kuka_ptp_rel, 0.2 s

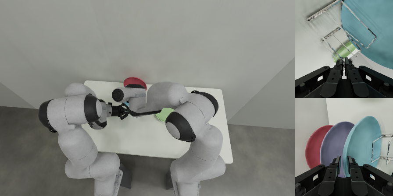R joints 10 15 31 -124 -65 143 146, 509 114 186, 56 -10 -82, -81 14 -57, 15. L joints 6 12 2 -151 -87 117 -21, 407 122 98, 22 -87 -45, 78 -12 61, 3. Camera -115 -35 1181, 51 3 -86, 3 -100 -2

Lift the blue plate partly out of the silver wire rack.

R: PTP_REL {A1 0.11, A2 0.03, A3 -0.03, A4 0.05, A5 -0.18, A6 -0.14, A7 0.18}
R: GRIP(0.0)
L: GRIP(0.1)
